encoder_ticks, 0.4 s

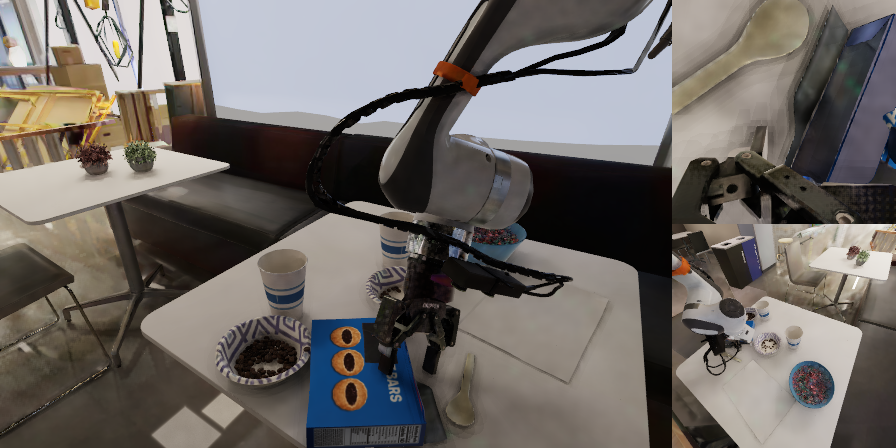R joints 1 32 7 -129 60 149 -26, 479 137 23, -3 50 -87, 41 80 44, 87. Camera 331 519 444, 53 -74 -42, -82 -57 -1
2062,2417,2122,579,2729,3747,1757,87

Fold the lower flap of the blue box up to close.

2077,2383,2170,522,2885,3864,1774,88
